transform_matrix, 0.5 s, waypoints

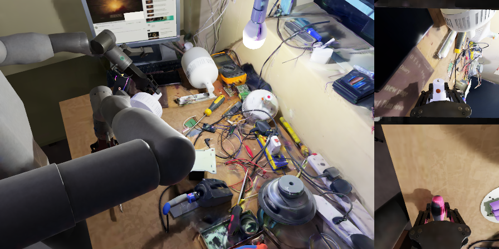R 205 97 44, -18 7 -98, 98 -13 -18, 34. L 459 261 63, 44 -62 -65, 42 -50 76, 27. Camera 207 -435 825, 30 53 -80, 87 -49 0
right matrix: 0.136 0.975 -0.175 0.205 0.990 -0.126 0.067 0.097 0.043 -0.183 -0.982 0.044; gripper: 0.034
left matrix: 0.795 0.417 0.440 0.459 0.605 -0.501 -0.618 0.261 -0.037 0.758 -0.651 0.063; gripper: 0.027

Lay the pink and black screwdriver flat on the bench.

right matrix: 0.125 0.978 -0.165 0.206 0.991 -0.117 0.061 0.096 0.040 -0.172 -0.984 0.030; gripper: 0.001
left matrix: 0.794 0.417 0.442 0.459 0.606 -0.498 -0.620 0.261 -0.038 0.760 -0.649 0.063; gripper: 0.000
